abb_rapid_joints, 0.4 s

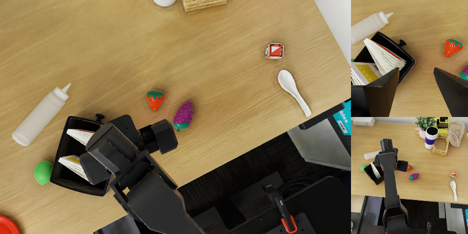R joints 15 128 121 -55 1 22, 529 138 142, 45 11 -88, -8 -98 -16, 51. Camera 484 36 858, 5 -2 -100, -48 -88 0
MoveAbsJ [14.9,128.4,121.0,-54.7,0.7,21.8], vmax, fine, tool0;
g_MoveTo 51.3;

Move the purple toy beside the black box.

MoveAbsJ [7.1,130.7,117.9,-60.8,6.7,47.0], vmax, fine, tool0;
g_MoveTo 50.9;
